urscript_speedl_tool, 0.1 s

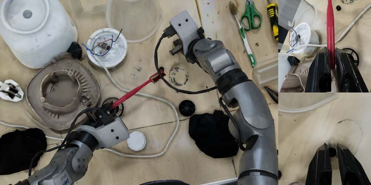R 101 947 329, -33 82 47, 82 1 57, 12. L -63 867 143, 42 53 74, 48 57 -67, 10. Camera 964, 0 98 20, 100 0 0

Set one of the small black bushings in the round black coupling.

speedl(in_tool([-0.011, 0.007, -0.002, -0.03, 0.00, 0.03]), a=5) # right
rq_move(170) # right
speedl(in_tool([0.000, 0.000, 0.000, 0.00, 0.00, 0.00]), a=5) # left
rq_move(255) # left
